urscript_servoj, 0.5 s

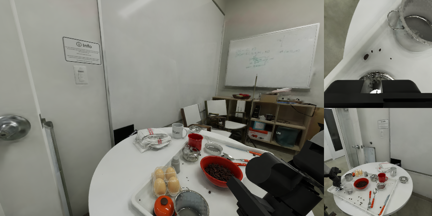R joints 31 132 64 9 -7 -11, 358 232 29, 36 36 -86, 70 -71 -1, 1. Camera 408 533 426, 62 -75 -24, -77 -64 1
servoj([0.5461, 2.3082, 1.1083, 0.1500, -0.1255, -0.1994])
rq_move(252)

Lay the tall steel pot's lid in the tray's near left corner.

servoj([0.5494, 2.3093, 1.1063, 0.1558, -0.1270, -0.1966])
rq_move(255)
